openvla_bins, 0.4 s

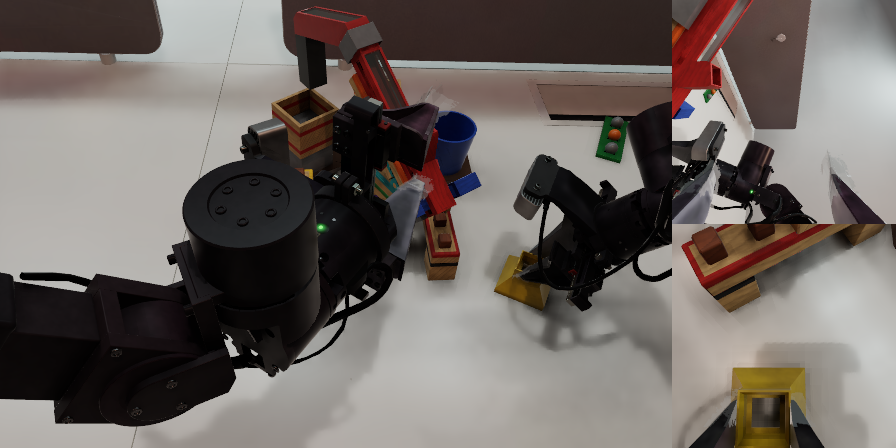R 222 45 636, -52 36 78, 47 -64 61, 31. L 62 -51 425, 57 -59 57, 3 -68 -73, 71. Camera 533, 2 -68 -74

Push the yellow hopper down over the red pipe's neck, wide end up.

130 113 110 122 126 135 0 128 128 128 128 128 128 209
